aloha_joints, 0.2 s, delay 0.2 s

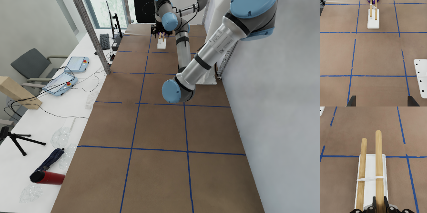R joints 72 -96 95 -47 152 -45, 450 -576 165, 1 42 -91, 100 -1 1, 16. L joints -52 -134 -124 -74 -137 22, 411 101 437, -1 -42 -91, -100 2 0, 87. Camera 380 1056 917, 3 -57 -82, -100 -4 -1
[-0.915, -2.347, -2.172, -1.287, -2.392, 0.383, 0.99, 1.262, -1.671, 1.656, -0.825, 2.652, -0.783, 0.19]

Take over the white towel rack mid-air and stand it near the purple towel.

[-0.915, -2.347, -2.172, -1.287, -2.392, 0.383, 1.00, 1.224, -1.660, 1.591, -0.722, 2.625, -0.726, 0.00]
